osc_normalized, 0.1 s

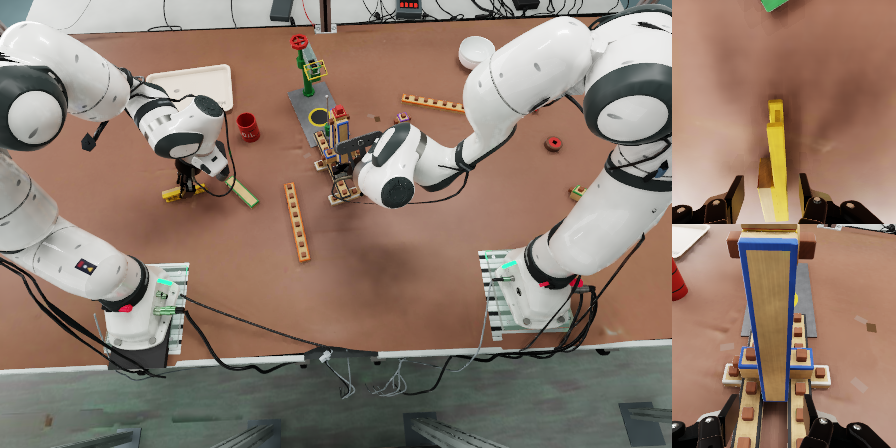R 322 -49 113, 68 22 -70, 31 -95 0, 58. L 309 457 32, -14 48 -86, -97 -25 2, 50. Camera -257 11 1030, 39 -1 -92, -5 -100 -1

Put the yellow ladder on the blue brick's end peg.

[0.000, 0.000, 0.000, 0.000, 0.000, 0.000, -0.28, 0.000, 0.000, 0.000, 0.000, 0.000, 0.000, -0.11]
